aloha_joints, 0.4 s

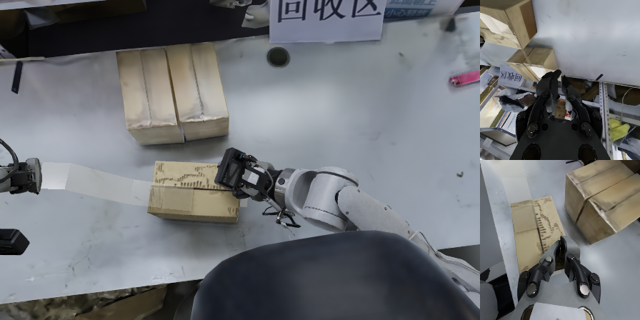R joints -70 -62 50 -121 -56 -11 50, 359 51 159, 40 77 -50, 89 -47 0, 0. L joints 38 4 -51 -110 160 -10 73, 370 385 272, 24 -28 -93, 12 96 -25, 1. Camera 191 34 969, 22 -3 -97, -12 -99 0
[0.666, 0.061, -0.887, -1.920, 2.798, -0.169, 1.270, 0.01, -1.223, -1.079, 0.870, -2.116, -0.986, -0.187, 0.876, 0.00]

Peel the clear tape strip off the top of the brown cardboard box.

[0.690, -0.157, -0.852, -1.516, 2.987, 0.032, 1.503, 0.00, -1.282, -1.007, 0.934, -2.184, -0.949, -0.197, 0.822, 0.00]
